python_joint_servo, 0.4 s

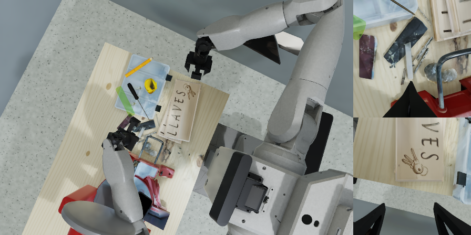R joints -31 -89 67 114 -14 -3 52, 342 -371 136, -7 42 -91, 99 16 0, 70. L joints 46 32 -69 -90 -16 42 83, 500 23 99, -22 -17 -96, -97 18 18, 0. Camera 318 -71 1494, 2 -5 -100, -93 -38 0
right.servo_j([-0.538, -1.559, 1.177, 1.994, -0.244, -0.048, 0.903])
right.gripper.move(0.070)
left.servo_j([0.797, 0.552, -1.199, -1.571, -0.288, 0.731, 1.455])
left.gripper.move(0.000)

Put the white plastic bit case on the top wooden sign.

left.servo_j([0.768, 0.532, -1.248, -1.550, -0.354, 0.807, 1.377])
left.gripper.move(0.027)
